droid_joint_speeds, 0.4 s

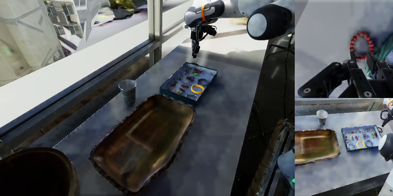R joints -24 53 -7 -58 4 111 -72, 683 -365 74, -3 -2 -100, -67 74 1, 25. Camera 203 568 574, 54 -53 -66, -72 -69 -4

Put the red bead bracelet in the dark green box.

[-0.03, 0.09, 0.03, 0.14, -0.02, -0.04, -0.20, 0.71]
